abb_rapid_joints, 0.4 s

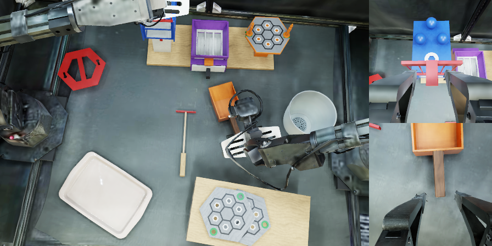R joints 11 9 34 -36 47 105, 21 -119 30, 40 16 -90, 37 -93 0, 38. L joints 13 1 -11 39 91 -77, 217 128 318, 63 4 -77, 6 -100 -1, 34. Camera -225 24 916, 29 2 -96, 10 -99 1
T_ROB_R: MoveAbsJ [10.9,8.7,33.7,-35.8,47.2,104.7], vmax, fine, tool0;
T_ROB_R: g_MoveTo 38.1;
T_ROB_L: MoveAbsJ [13.4,1.4,-10.6,38.6,90.6,-77.0], vmax, fine, tool0;
T_ROB_L: g_MoveTo 34.5;

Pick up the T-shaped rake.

T_ROB_R: MoveAbsJ [23.1,12.4,36.7,-56.9,57.0,130.5], vmax, fine, tool0;
T_ROB_R: g_MoveTo 38.4;
T_ROB_L: g_MoveTo 35.1;
